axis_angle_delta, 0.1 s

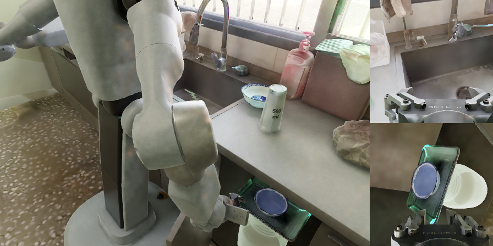R 162 -463 -174, 72 4 -70, -64 -35 -68, 37. L 311 330 138, 79 -24 -56, -30 -95 -2, 102. Camera -354 -729 596, 54 60 -59, 75 -67 0

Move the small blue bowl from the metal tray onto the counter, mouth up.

right position: 2.8 -2.1 -2.4; rotation: -0.98 -0.15 0.11 5.1; gripper: 3.8
